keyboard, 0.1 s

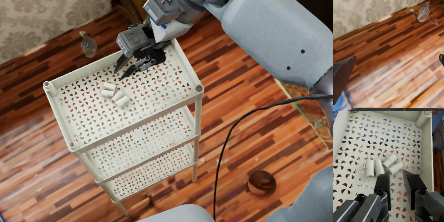R -134 815 418, -61 76 -22, -56 -22 80, 18. L -643 1276 478, 6 59 81, 100 -3 -5, 101. Camera 1658, -4 92 38, 100 5 0

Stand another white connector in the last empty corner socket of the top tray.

R> d1 f2 s4 k2 x1
